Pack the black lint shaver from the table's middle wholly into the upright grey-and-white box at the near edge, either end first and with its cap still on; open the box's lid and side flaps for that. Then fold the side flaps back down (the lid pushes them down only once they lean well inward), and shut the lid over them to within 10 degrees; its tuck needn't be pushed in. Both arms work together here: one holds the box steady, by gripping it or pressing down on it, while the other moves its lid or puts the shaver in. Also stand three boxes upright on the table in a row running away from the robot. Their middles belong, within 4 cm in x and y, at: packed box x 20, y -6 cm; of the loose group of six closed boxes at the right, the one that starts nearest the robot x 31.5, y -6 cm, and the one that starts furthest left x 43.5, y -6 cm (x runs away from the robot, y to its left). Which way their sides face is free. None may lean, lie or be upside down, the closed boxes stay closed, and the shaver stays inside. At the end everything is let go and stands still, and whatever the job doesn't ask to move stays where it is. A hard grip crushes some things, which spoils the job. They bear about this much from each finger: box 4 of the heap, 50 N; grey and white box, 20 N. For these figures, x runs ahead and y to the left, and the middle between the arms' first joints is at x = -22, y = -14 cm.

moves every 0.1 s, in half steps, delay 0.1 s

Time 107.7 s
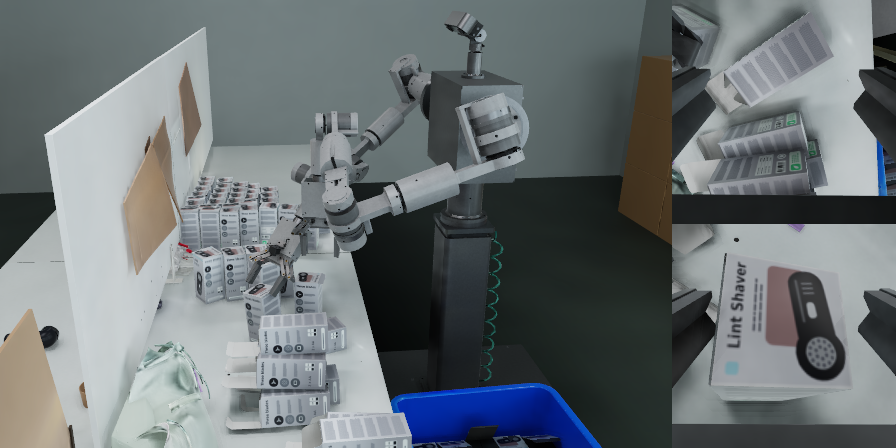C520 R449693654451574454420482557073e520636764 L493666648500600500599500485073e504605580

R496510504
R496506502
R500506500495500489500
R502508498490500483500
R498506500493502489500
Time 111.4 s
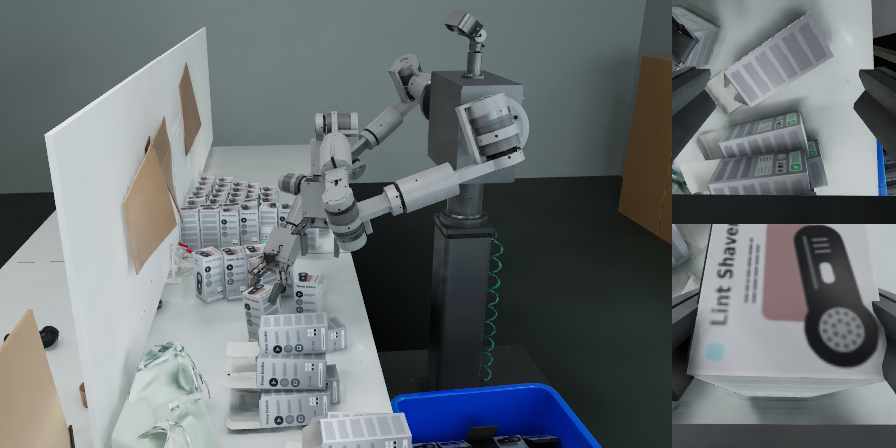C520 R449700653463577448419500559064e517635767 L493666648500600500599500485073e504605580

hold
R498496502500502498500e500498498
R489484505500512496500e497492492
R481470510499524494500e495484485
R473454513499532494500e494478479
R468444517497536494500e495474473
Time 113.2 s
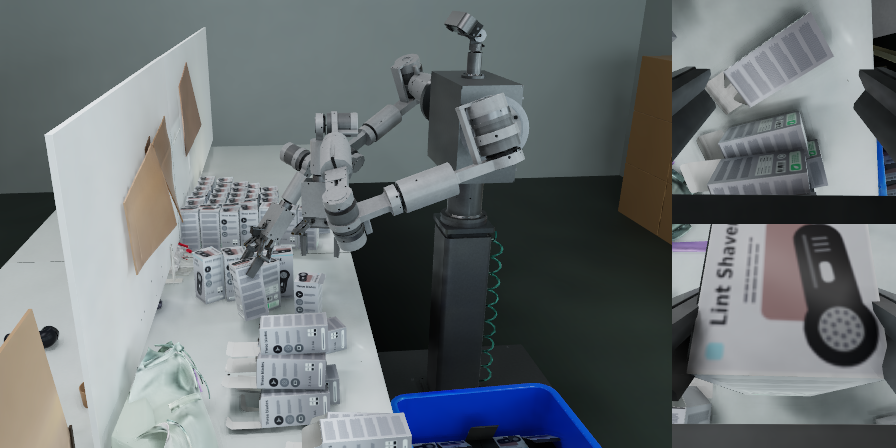C520 R439685663447579468458508590064e517628758 L493666648500600500599500485073e504605580

R562570548511526509500e559546496
R556550542509524511500e557538495
R540530528505516509500e541524496
R517510510502506504500e518510500
R504502502
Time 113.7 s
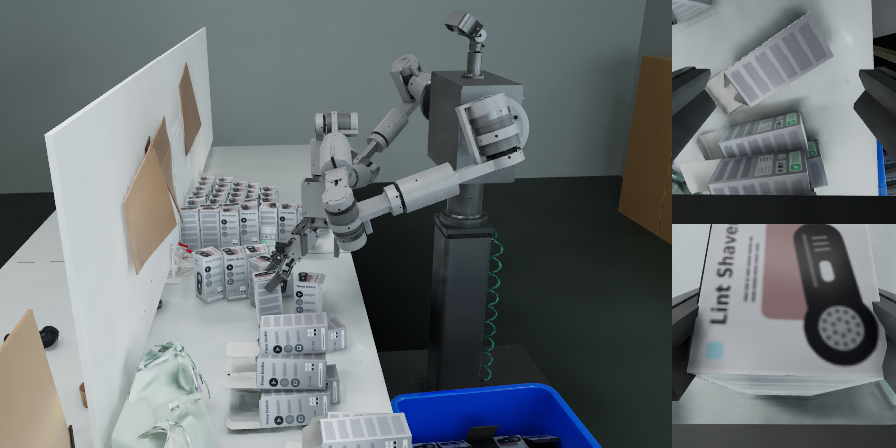C520 R451697673438577485475499597064e528636758 L493666648500600500599500485073e504605580

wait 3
R500502500
R500504500
R500506498
R500506500
R500506500
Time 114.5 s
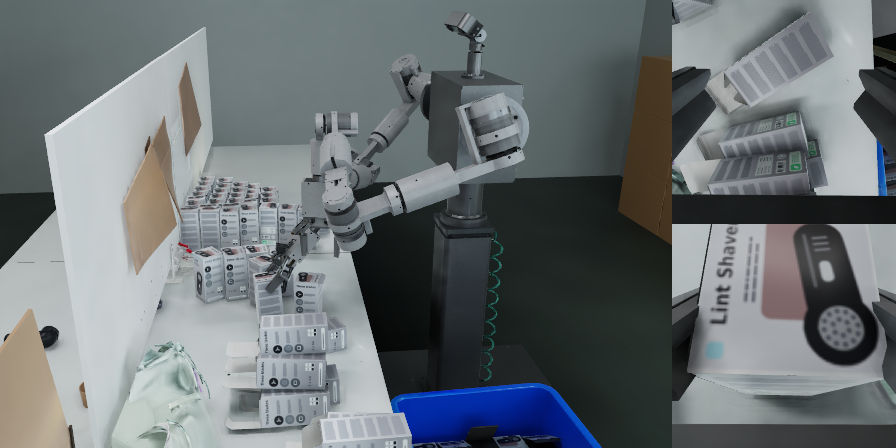C520 R451698673438577485476499597064e528637758 L493666648500600500599500485073e504605580

R500504500e487498505
R500504500e485496507
R498504500
R500506500
R500506500
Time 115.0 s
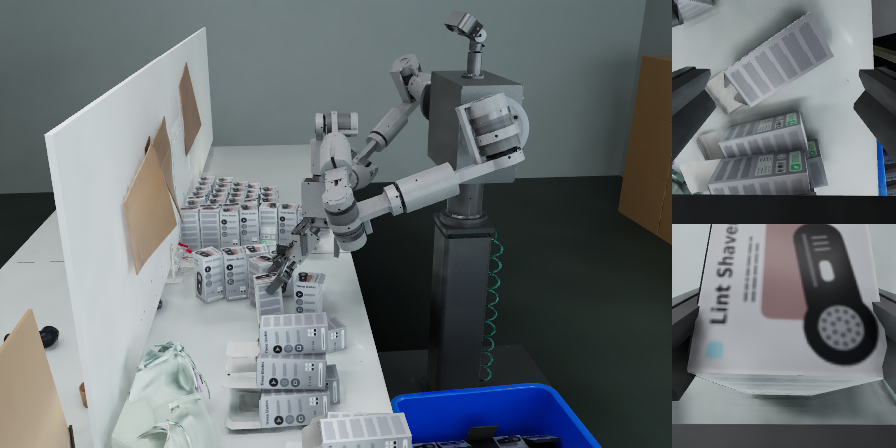C520 R452699672438577485476499597063e527636758 L493666648500600500599500485073e504605580

R500504500
R500504500
R500504500
hold
hold
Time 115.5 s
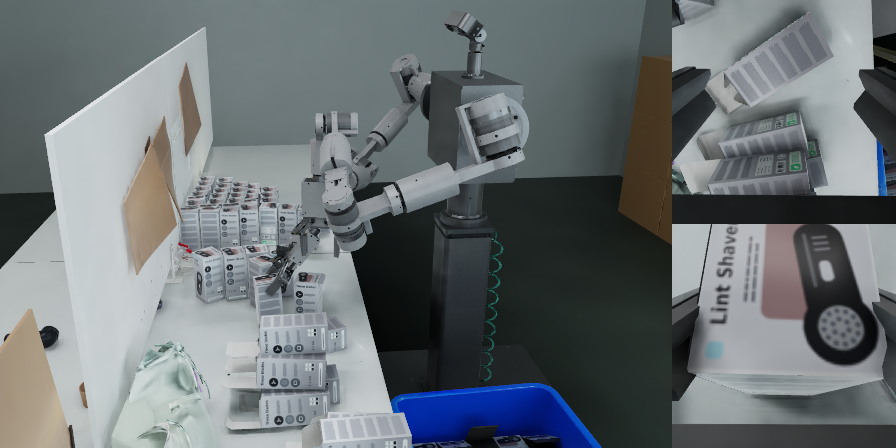C520 R451700672438577485476499597063e527636758 L493666648500600500599500485073e504605580

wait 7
R500500500500500500514
R500500500500500500512
R500500500500500500509
hold
hold
hold
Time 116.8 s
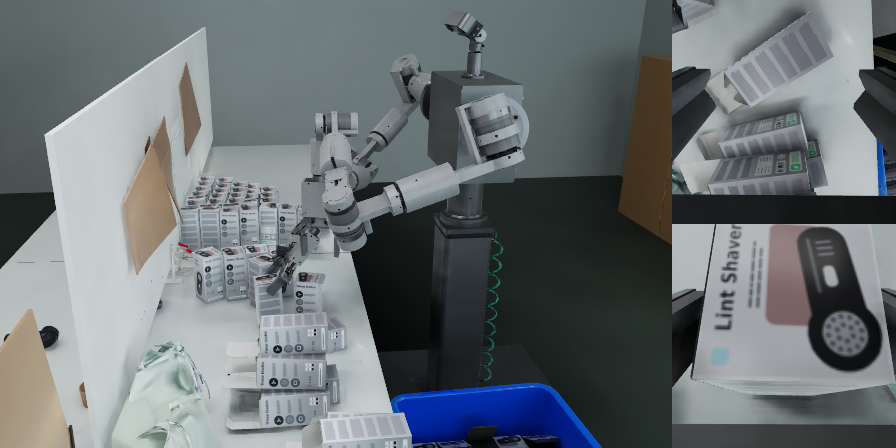C520 R451700672437576485476499597073e527636758 L493666648500600500599500485073e504605580

hold
R502502500
R504504502
R508490503
R510478503
R510474503
R510476503
R508480503e487496505
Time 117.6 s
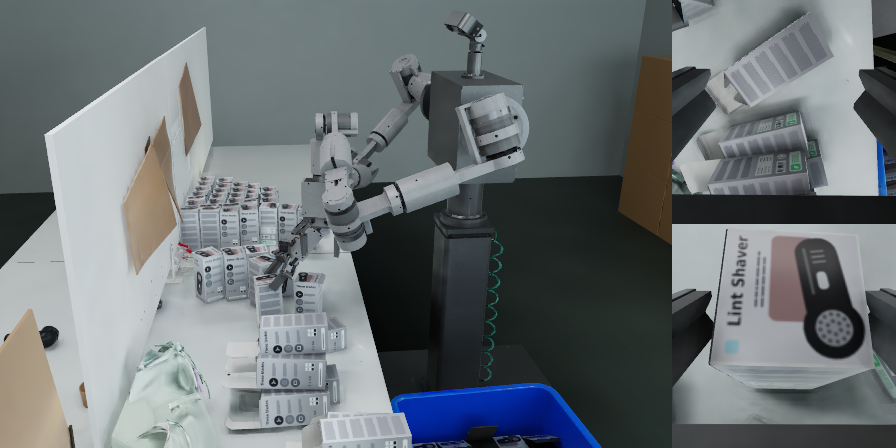C520 R453696673437576485476499597073e527637759 L493666648500600500599500485073e504605580

R508480503e485494505
R508476503
R512474501
R512474503
R508480503
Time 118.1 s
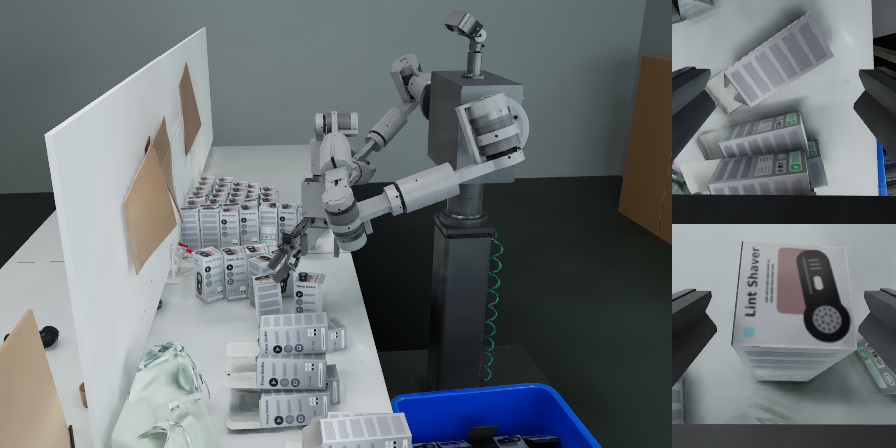C520 R456690674437576485476499597073e525636759 L493666648500600500599500485073e504605580

R504490500
hold
hold
hold
R500500500500498498500e498500500
R502500500500496496500e500502502
